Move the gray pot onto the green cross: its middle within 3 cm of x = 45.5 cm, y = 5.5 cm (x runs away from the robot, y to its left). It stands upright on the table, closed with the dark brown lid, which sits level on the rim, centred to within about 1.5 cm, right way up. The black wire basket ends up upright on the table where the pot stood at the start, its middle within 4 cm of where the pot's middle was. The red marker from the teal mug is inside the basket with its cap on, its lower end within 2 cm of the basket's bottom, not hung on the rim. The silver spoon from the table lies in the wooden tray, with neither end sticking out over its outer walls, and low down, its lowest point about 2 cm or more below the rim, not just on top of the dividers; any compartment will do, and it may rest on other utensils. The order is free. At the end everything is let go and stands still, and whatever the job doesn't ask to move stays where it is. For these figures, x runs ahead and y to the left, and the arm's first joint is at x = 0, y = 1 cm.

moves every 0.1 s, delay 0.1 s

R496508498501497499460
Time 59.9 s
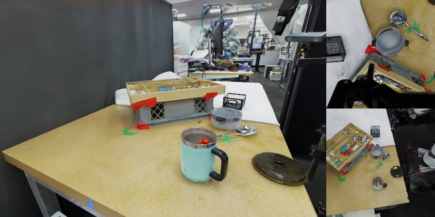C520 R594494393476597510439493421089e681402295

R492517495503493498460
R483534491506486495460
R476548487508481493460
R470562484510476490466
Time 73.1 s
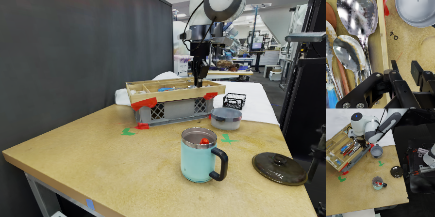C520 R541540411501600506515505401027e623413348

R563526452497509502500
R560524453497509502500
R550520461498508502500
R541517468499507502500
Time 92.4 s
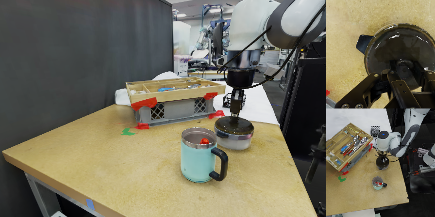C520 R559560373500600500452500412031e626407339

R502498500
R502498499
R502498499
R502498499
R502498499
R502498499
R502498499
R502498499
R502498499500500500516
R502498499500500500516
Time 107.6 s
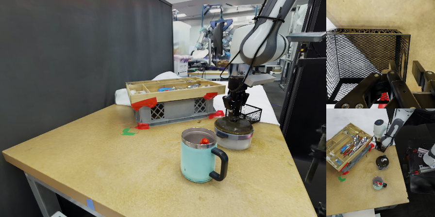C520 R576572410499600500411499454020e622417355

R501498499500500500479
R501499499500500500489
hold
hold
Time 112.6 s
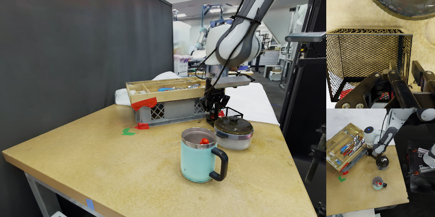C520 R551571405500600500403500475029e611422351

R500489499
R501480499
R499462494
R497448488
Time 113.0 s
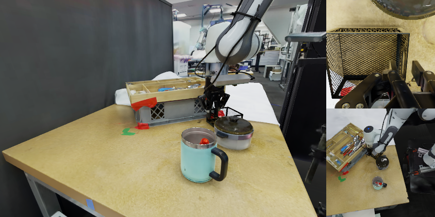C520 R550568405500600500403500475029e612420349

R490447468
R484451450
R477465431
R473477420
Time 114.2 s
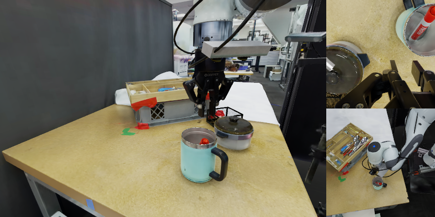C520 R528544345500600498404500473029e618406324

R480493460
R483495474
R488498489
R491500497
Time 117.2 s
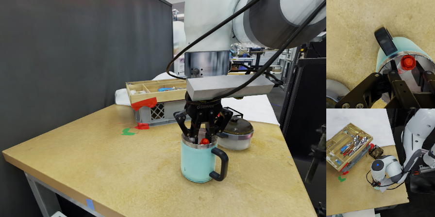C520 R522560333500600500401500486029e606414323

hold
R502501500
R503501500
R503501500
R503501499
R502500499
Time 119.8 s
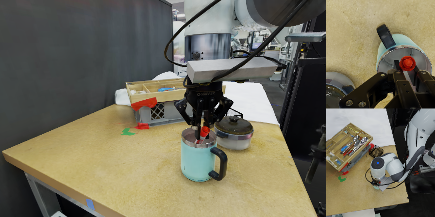C520 R522547334501600502401501486017e614408320

R510418507
R519433516497499501490
R534465533496497501490
R547491546496495500490
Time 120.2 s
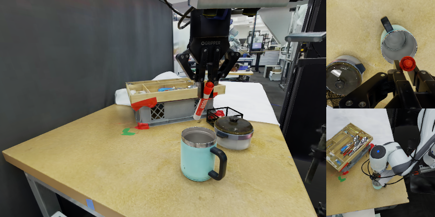C520 R525524339500600503401500488017e627401317

R557512556496494500490
R561522561497494500490
R556525564497494502490
R551525565498494502490
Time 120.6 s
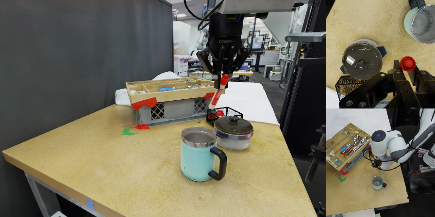C520 R542528358503600502401503484017e634399319

R545524568498494503490
R540523571498494503490
R533524575498493503490
R529527578498494503490
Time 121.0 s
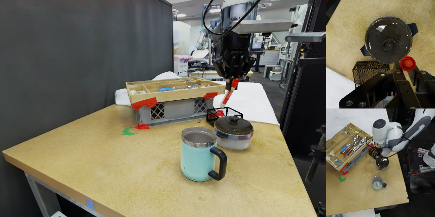C520 R557533379503600501402503480017e635400324

R522527572498494503490
R515526568499495502490
R505521552499495502490
R498516538499496502490
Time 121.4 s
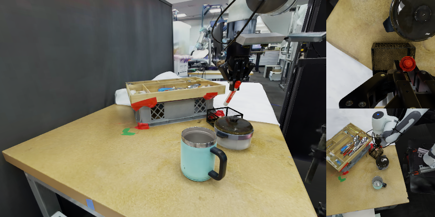C520 R567539398502600501403503477017e633402331

R492512523499496502490
R490508515499497503490
R490505511499498503490
R491504509499498503490
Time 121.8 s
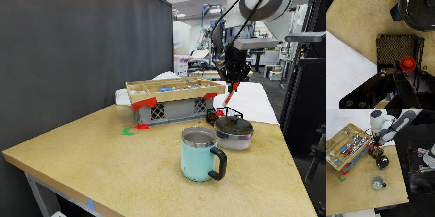C520 R567541402503600501403503476017e630404334

R492504509499498503490
R492504508499498503490
R493505508
R495504506
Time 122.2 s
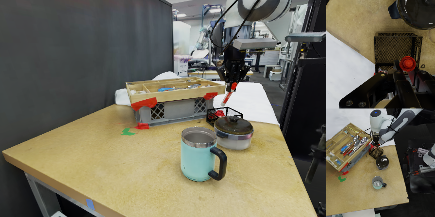C520 R566541403501600500403501475017e629404335

R497503503
R498501500
R499500498
R499498498
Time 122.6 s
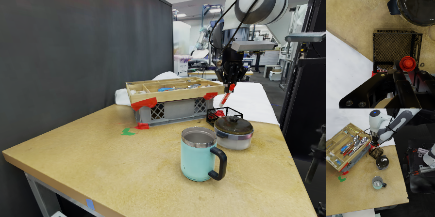C520 R565543404500600500403500474017e628405336

R500498498
R501498499
R502498499
R502498499
R501498499
R501498499
R501498499
R501507498
R501515498
R500526500
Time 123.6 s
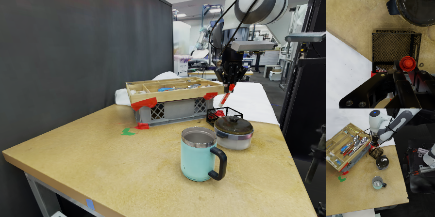C520 R565543404500600500403500474017e628405337

R500537501
R500544503
R500547505
R499541505
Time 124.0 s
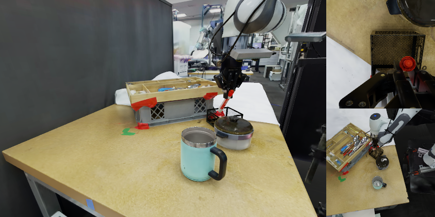C520 R565552404500600500403500475017e624408340

R498534506
R496522506
R496513506
R496507505
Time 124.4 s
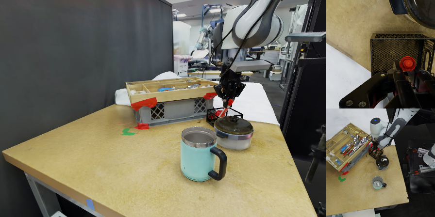C520 R565559405500600500403500475017e621411344

R496505504
R497505503
R498505502
R498506502
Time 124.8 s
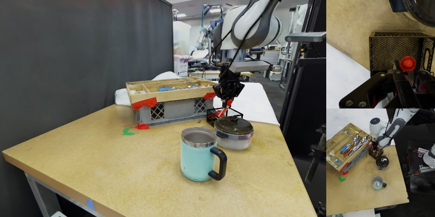C520 R565559405500600500403500475017e620412344

R499505502
R499503501
hold
hold
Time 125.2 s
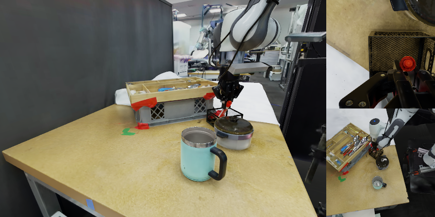C520 R564561406500600500403500474017e619413345

hold
hold
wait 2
R501499500500500500514
R501499500500500500514
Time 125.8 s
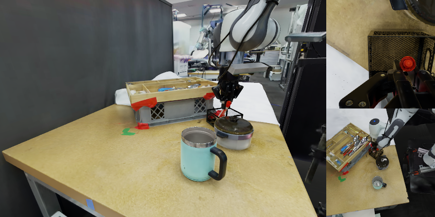C520 R564561406500600500403500474017e619413345

R501499500500500500514
R501499500500500500505
hold
hold
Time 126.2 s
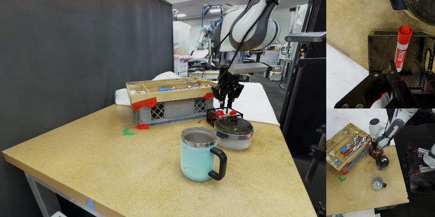C520 R564561406500600500403500474031e619413345

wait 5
R500487499
R500476499
R501457499
R503442497
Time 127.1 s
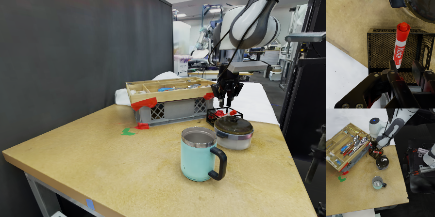C520 R563556407499600501403499474030e622411343

R505444496
R507451496
R509470496
R510487496499501497500
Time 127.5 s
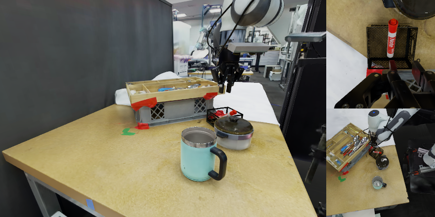C520 R562541407497600500404497474030e627406338

R510499497499501496500
R510504497499501496500
R510504497500501496500
R509504498500501496500
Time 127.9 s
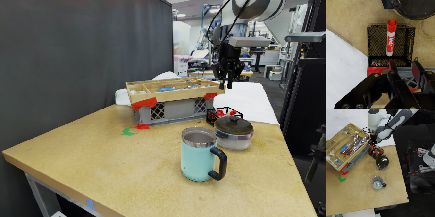C520 R562540406498600500404498474030e629405336

R508503499500501497500
R504502499
hold
hold
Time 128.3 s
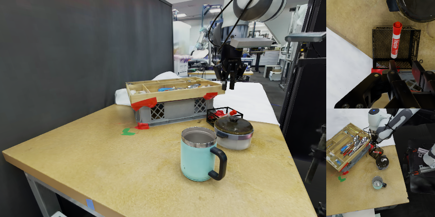C520 R565540406500600499403500474030e629405336

hold
hold
hold
hold
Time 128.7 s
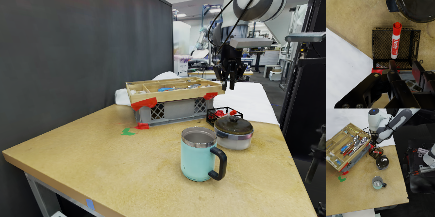C520 R564540406500600500403500475030e629405336

hold
hold
hold
hold
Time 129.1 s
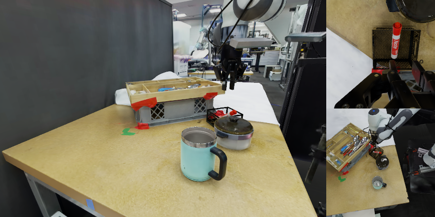C520 R564540406500600500403500475030e629405336

hold
hold
hold
hold
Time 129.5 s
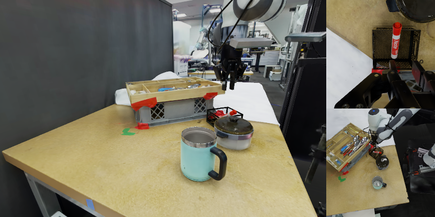C520 R564540406500600500403500475030e629405336

hold
hold
hold
hold
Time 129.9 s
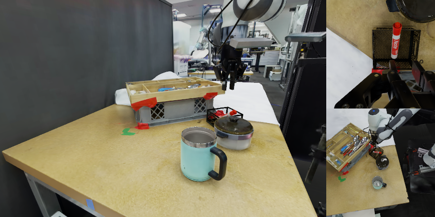C520 R564540406500600500403500475030e629405336

done
